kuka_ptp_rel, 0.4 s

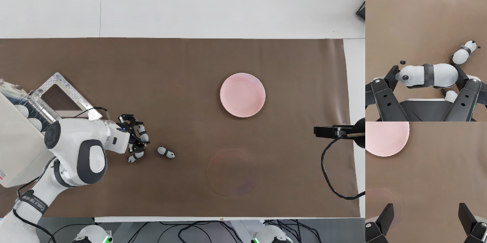R joints 65 -40 -51 -120 -33 100 23, 483 -432 308, 12 0 -99, 2 -100 0, 88. L joints -21 0 -5 -135 -43 141 77, 486 143 99, 5 -48 -88, -92 -36 14, 81. Camera 448 -7 879, 11 0 -99, 0 -100 0

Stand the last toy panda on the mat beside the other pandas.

L: PTP_REL {A1 3.87, A2 10.94, A3 1.13, A4 6.49, A5 -10.61, A6 -10.19, A7 22.52}
L: GRIP(40.8)
